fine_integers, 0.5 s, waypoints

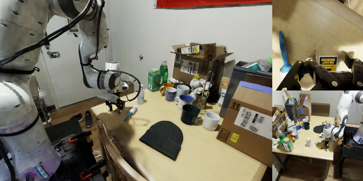R 431 199 16, -1 0 -100, -49 87 1, 62. Camera 108 -485 579, 52 72 -47, 82 -58 2
43123,19946,1575,7917,-30358,-73,6159

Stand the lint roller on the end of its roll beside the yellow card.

44036,16489,8135,8017,-30951,-382,6213
